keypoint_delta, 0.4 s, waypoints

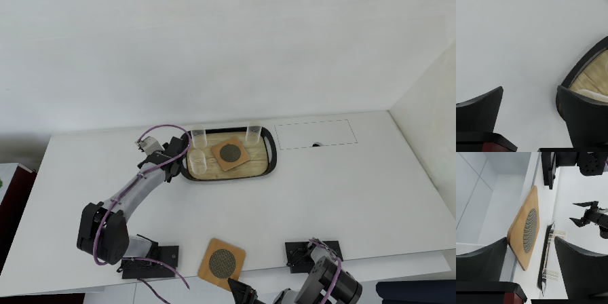R 29 934 3, -89 28 36, -22 -96 18, 74. L -260 821 408, -55 68 48, 67 1 74, 87. Camera 962, 1 86 51, 100 -1 0

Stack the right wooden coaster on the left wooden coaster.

R498510509502487505501534484 L500500500503500503497500497
